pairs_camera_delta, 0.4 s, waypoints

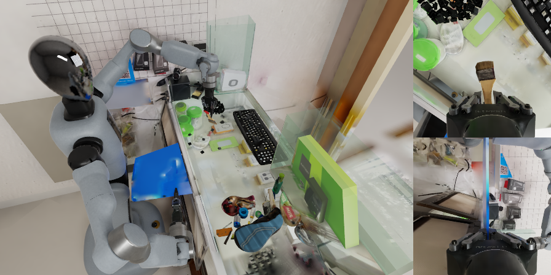R -148 254 1148, -13 -70 71, 0 -71 -70, 4. L 16 -124 1370, 1 84 55, 87 26 -41, 23. Camera 983, 0 -71 -70

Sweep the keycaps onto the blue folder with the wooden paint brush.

R: position x=+1 y=+1 z=+1 rotation rx=-0.1 ry=-0.3 rz=-0.3 grip=-4 | L: position x=-2 y=+6 z=+3 rotation rx=+0.0 ry=+0.1 rz=+0.5 grip=-23
